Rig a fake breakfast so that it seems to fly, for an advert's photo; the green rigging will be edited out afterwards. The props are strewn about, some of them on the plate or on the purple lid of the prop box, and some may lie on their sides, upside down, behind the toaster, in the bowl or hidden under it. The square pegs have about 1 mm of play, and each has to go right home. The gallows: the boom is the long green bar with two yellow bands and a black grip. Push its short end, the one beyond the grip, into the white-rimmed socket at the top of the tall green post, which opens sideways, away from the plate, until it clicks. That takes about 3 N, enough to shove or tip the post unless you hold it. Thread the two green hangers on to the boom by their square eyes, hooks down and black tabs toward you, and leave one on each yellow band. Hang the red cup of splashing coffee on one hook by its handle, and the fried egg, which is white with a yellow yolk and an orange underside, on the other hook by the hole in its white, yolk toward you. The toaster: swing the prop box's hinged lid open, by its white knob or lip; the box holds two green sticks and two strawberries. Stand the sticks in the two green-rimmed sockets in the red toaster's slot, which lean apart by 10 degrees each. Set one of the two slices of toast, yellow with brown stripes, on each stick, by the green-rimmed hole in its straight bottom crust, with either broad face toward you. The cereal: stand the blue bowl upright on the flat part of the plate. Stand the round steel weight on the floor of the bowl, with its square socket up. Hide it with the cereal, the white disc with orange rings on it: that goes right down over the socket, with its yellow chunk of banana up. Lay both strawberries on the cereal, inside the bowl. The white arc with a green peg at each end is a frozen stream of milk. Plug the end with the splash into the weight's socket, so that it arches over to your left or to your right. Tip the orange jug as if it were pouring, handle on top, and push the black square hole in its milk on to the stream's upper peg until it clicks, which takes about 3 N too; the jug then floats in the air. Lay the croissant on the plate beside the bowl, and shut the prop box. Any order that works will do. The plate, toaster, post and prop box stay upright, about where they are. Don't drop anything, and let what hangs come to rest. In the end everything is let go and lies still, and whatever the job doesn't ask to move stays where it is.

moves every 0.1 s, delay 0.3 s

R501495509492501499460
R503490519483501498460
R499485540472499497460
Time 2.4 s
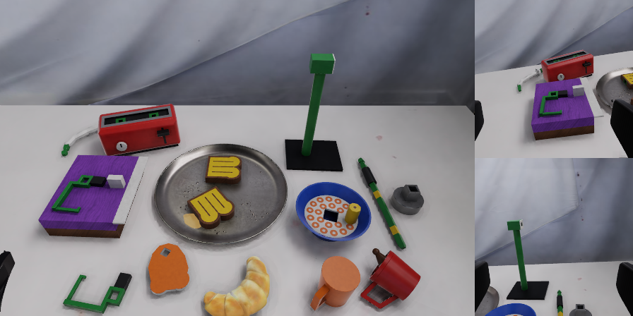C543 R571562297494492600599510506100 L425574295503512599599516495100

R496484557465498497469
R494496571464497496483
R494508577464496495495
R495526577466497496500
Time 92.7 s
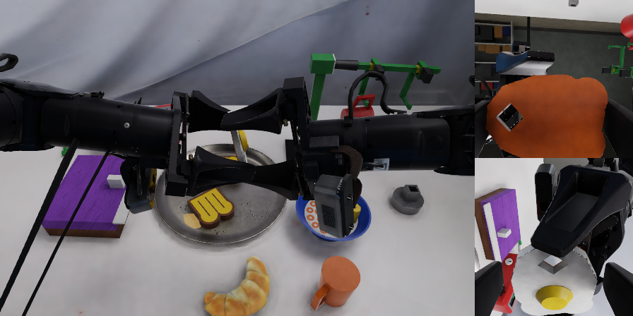C543 R497563323405523522477403502079 L501563323595529510489502599085

R501499505
R501499505
R501499504
R501500502
hold
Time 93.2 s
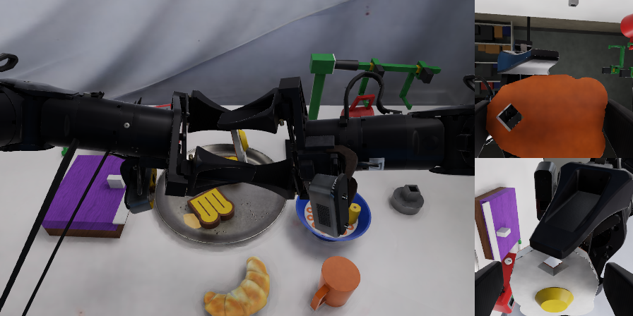C543 R497563323406523523477403502079 L501563323595529510489502599085

hold
hold
hold
R500500500500500500460
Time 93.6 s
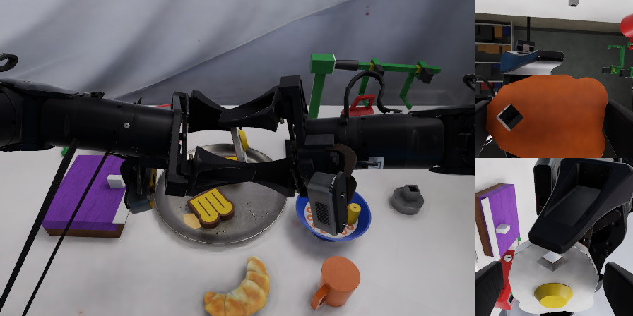C543 R497563324406523524477403502079 L501563323595529510489502599085

R500500500500500500460
R500500500500500500460
R500500500500500500460
R500500499500500500460
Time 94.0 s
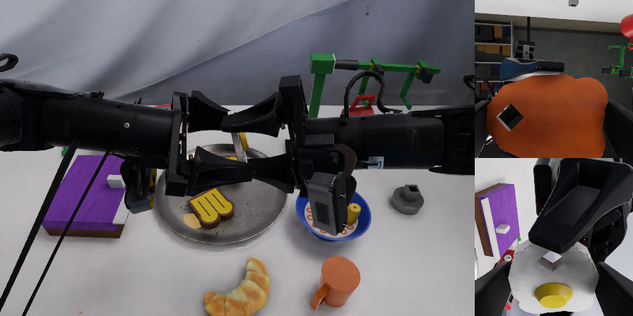C543 R497563324406523524477403502060 L501563323595529510489502599085

R500500500500500500460
hold
hold
hold
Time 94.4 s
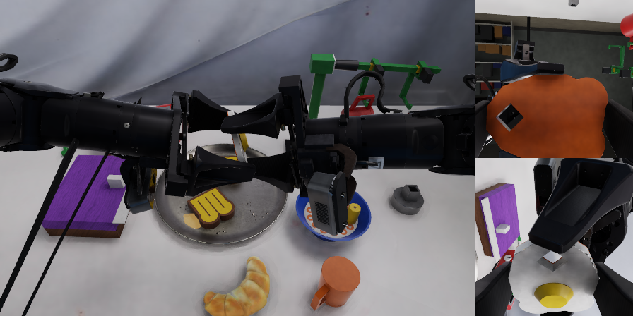C543 R497563324406523524477403502060 L501563323595529510489502599085

hold
L500500500500500500516
L500500500500500500516
L489497499500499500512
L477495499500498501500
L468493497502497502500
L466494496503497503500
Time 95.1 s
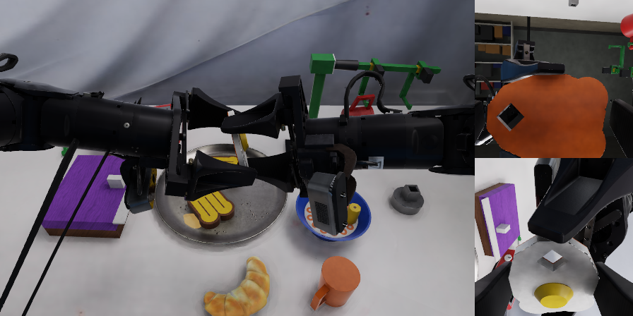C543 R497563324406523524476403502060 L501563323595529510489501599098

L464496497516498505500
L462498500528499507500
R507500508493506504490 L464501503540500511500
R514500517487513509490 L466502504545500513500
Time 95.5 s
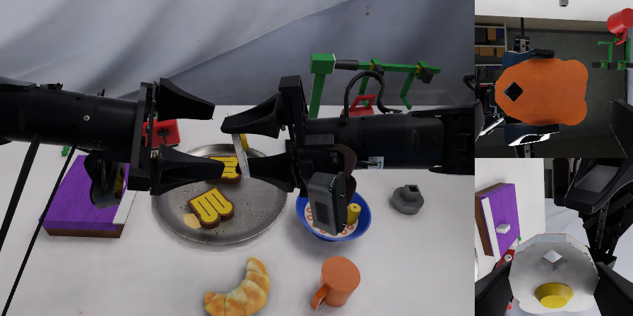C543 R497563324406523524476403502060 L489559323594530516485496599099

R526502529478522515490 L467503504547501516500
R537503539472529520490 L467504506548500519500
R547506543469533524490 L467504507547499521500
R553508544468534526490 L467504506547499522500
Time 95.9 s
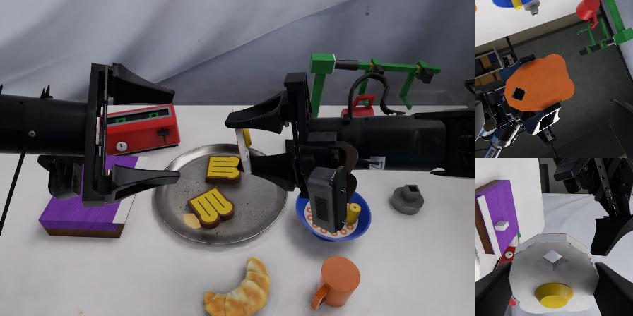C543 R499563327407520530482402511060 L479559323591530527489456589099

R559512540469534527490 L467505505545499524500
R563514537471534527490 L467505504545499526500
R567518531473535528490 L467505503543499528500
R571521527474535529490 L468505502542499529500
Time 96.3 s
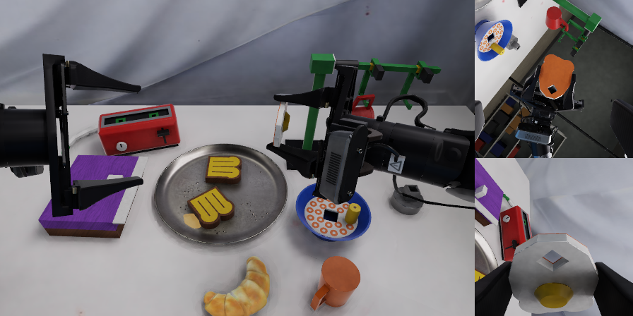C543 R516566342421512560522414546060 L467559324584532544508413549099

R574525524476536530490 L468506500541500531500
R576527522477537530490 L469507499540500533500
R577529527479537530490 L469508499538500535500
R576530532481537531490 L470508498537499536500
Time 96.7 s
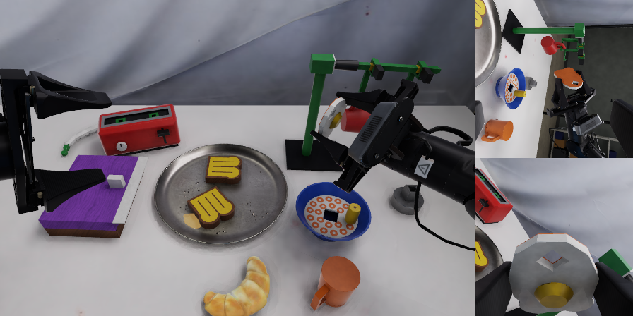C543 R538573352448514584565444550060 L457560323575532558537407504099

R572532541484536531490 L470509497535499537500
R567530548486535530490 L470510496533499539500
R555527543490529526490 L474509497527499534500
R545524535492524522490 L479508497522499529500
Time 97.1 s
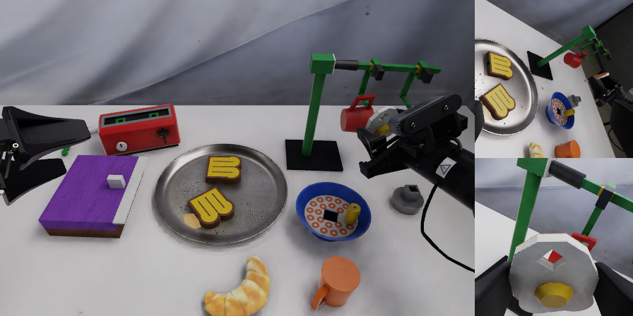C543 R560583360477523594593476529060 L449562321565532568565430471099

R527514520496514514490 L486506500513499518500
R514504509499507507490 L491504501506498509500
R506497503501502502490 L494502502502498503500
R503495502 L495502502
